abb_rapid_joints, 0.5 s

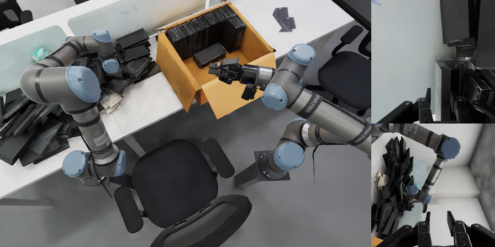R joints -37 -64 -114 -182 247 89, 295 -129 462, 24 97 0, 0 0 100, 32. L joints -89 -115 -93 -179 247 -97, 701 456 174, 82 40 -42, -41 -12 -91, 34. Camera -199 -22 1109, 38 0 -92, -3 -100 -2
T_ROB_R: MoveAbsJ [-36.6,-64.1,-114.3,-181.7,247.2,89.5], vmax, fine, tool0;
T_ROB_R: g_MoveTo 31.9;
T_ROB_L: MoveAbsJ [-89.0,-114.7,-92.9,-179.5,247.1,-97.4], vmax, fine, tool0;
T_ROB_L: g_MoveTo 34.3;

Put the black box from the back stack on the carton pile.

T_ROB_R: g_MoveTo 31.7;
T_ROB_L: MoveAbsJ [-88.9,-114.4,-93.0,-179.3,247.4,-96.9], vmax, fine, tool0;
T_ROB_L: g_MoveTo 10.0;
